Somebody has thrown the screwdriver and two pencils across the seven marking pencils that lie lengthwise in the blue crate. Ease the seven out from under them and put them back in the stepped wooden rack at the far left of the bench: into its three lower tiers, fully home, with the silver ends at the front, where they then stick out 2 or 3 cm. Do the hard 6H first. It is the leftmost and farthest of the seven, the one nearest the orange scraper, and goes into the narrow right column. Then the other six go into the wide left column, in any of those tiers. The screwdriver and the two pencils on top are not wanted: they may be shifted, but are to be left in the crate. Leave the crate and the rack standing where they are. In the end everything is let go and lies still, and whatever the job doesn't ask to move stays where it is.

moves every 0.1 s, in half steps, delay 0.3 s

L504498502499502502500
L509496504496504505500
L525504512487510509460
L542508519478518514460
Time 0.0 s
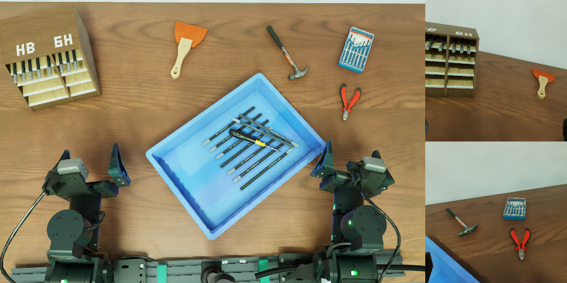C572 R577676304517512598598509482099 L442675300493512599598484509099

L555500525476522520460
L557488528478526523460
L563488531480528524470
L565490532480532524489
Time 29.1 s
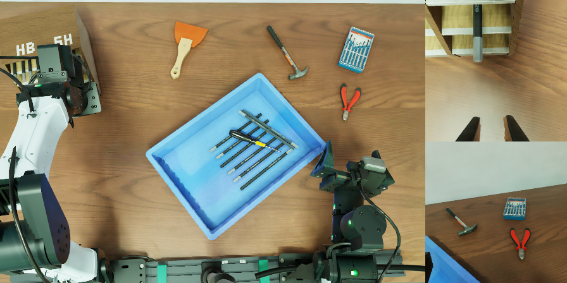C572 R577676305517512598598509482099 L430696335492591540598500520018

L589494464508542497500
L587496463508542497500
L587498463508542497500
L588498461506542496500
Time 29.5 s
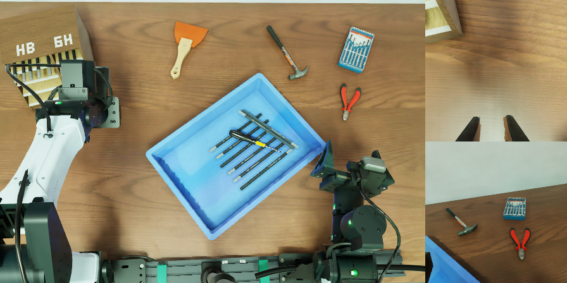C572 R577676305517512598598509482099 L444696330501590543600499500018

L588498461506542496500
L586498460506542496500
L587498458508542497500
L585502458508540497500
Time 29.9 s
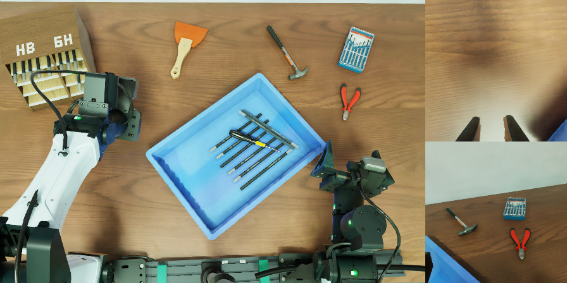C572 R577676305517512598598509482099 L457696325511589545598498480018

L585504458506538496500
L584508457506538496500
L584508457504536495500
L583514454503536497500
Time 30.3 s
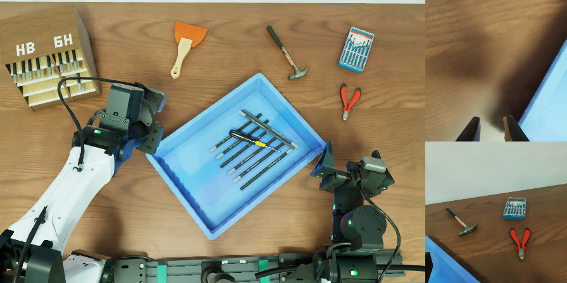C572 R577676305517512598598509482099 L471695319521587545592499460018

L581518453502536496500
L579518452502536496500
L578520454501536498500
L579522452501536498500
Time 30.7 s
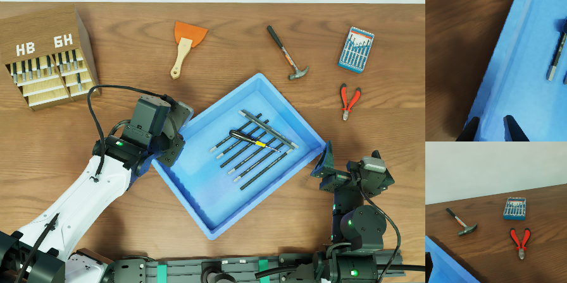C572 R577676305517512598598509482099 L484697314530585543583499444018

L577524452499536497500
L566528456498528499500
L558534460497522501500
L541538468497514501500
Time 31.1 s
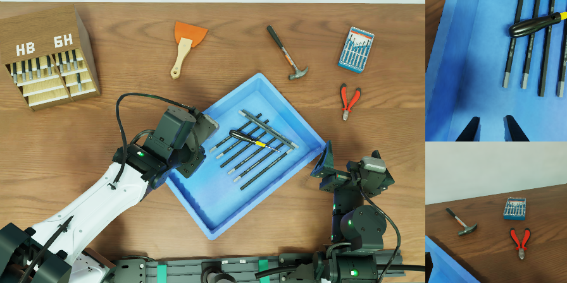C572 R577676305517512598598509482099 L498697309539583540572500431018

L525538474497506503500
L513538477
L511538481
L510538483
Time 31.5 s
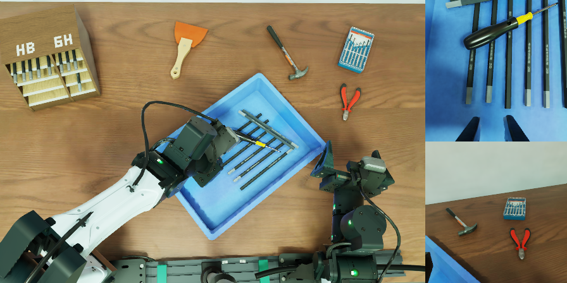C572 R577676305517512598598509482099 L508700304545582536563499423018

L510538483
L511538481
L508536482
L502530486
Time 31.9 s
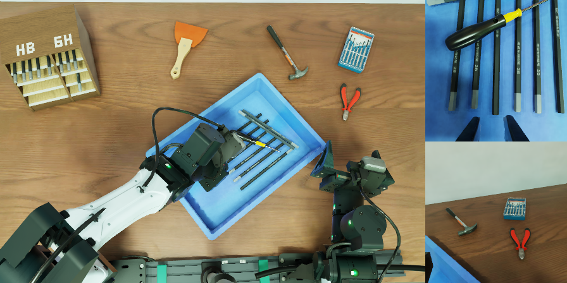C572 R577676305517512598598509482099 L511704302546582535562499422018

L500528487
L504528486
L505530485
L500528485
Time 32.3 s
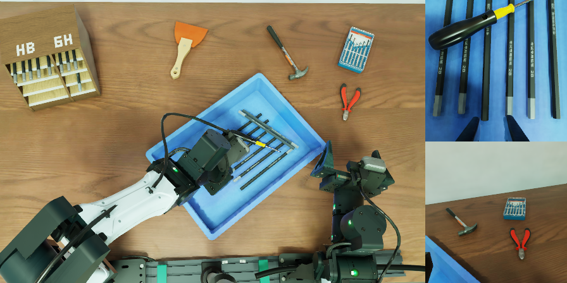C572 R577676305517512598598509482099 L513707301545582535563499422018

L501522487499498502500
L506520487
L504520486501498503500
L500520487
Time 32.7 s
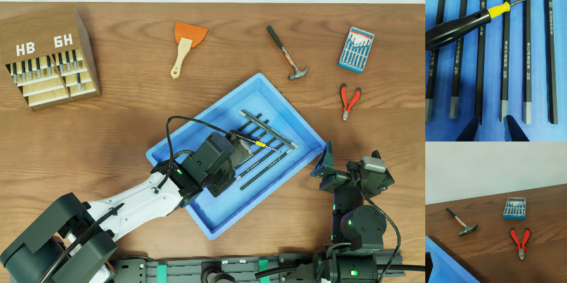C572 R577676305517512598598509482099 L515708301546582535563499422018

L493518490
L493518492
L493518492
L493518490
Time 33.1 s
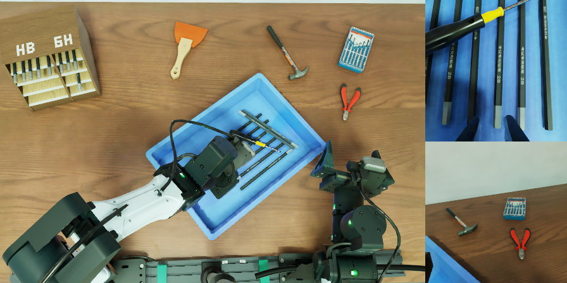C572 R577676305517512598598509482099 L517709300546581537563499422018

L493514490
L498506495
hold
hold
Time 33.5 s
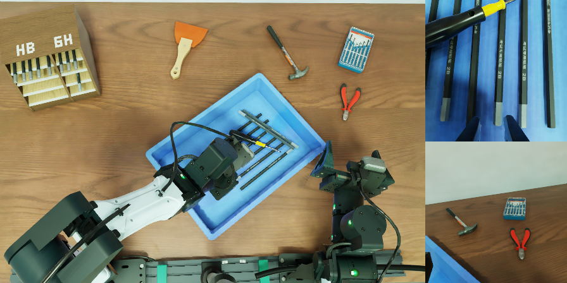C572 R577676305517512598598509482099 L516710299545582536563500423018

hold
L500502500500504500500
L500504500
L502518495500508500500
L506528492498510499500
L504536491497510501500
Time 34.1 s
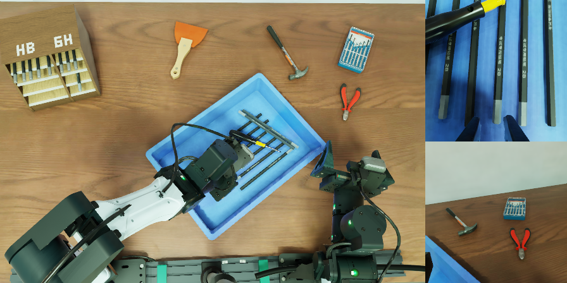C572 R577676305517512598598509482099 L516711299545582537563500423018

L504536491497510501500
L501532489498508499500
L495532487498508499500
L497520488498508499500
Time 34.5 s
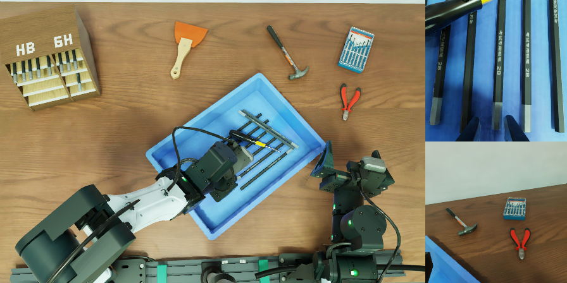C572 R577676305517512598598509482099 L516715299545581537563500422018

L499514488497508501500
L496514489495504502500
L493516492495502502500
L493516492495502502483
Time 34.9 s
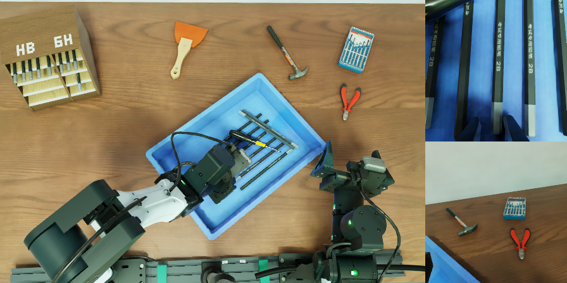C572 R577676305517512598598509482099 L516718299546580538562501422018

L493516490495502502483
L494516489494502504494
L494516489494502504494
L494516489494502504494
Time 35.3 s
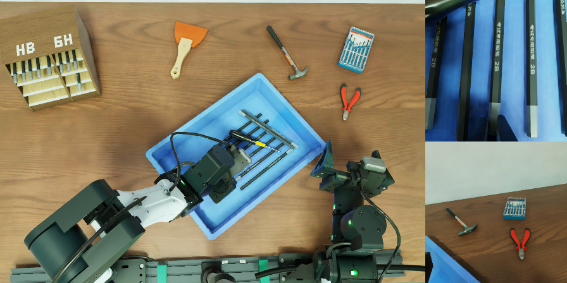C572 R577676305517512598598509482099 L516718299546580538562501422007

L508486502497502501494
L522454514499502497494
L530432520497502501494
L532414526496502505494
L529404524490502513494
L529398524487502518494
